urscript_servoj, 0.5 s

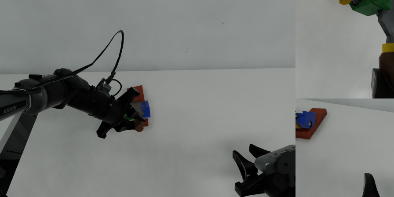R joints 45 79 -5 31 -53 -10, 259 -167 131, 89 30 -34, 32 -95 -1, 36. L joints -14 107 -70 -53 46 -9, 374 71 110, 17 -62 -76, 42 -65 63, 21. Camera 25 29 580, 67 2 -74, -2 -100 -5
servoj([0.7941, 1.3806, -0.0814, 0.5419, -0.9166, -0.1739]) # right
rq_move(163) # right
servoj([-0.2501, 1.8671, -1.2165, -0.9192, 0.8099, -0.1532]) # left
rq_move(202) # left

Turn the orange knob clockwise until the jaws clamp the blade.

rq_move(164) # right
servoj([-0.2569, 1.8796, -1.2081, -0.9172, 0.7980, -0.1535]) # left
rq_move(255) # left
